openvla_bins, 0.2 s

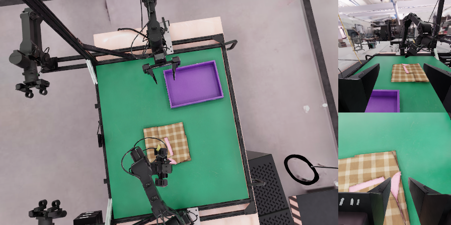R 1 263 1103, 60 6 80, 3 99 -10, 30. L -19 -153 1032, 23 96 -14, -97 24 1, 79. Camera 1214, -1 -12 -99

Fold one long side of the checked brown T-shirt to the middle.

127 128 131 125 123 139 93 128 128 128 128 128 128 255
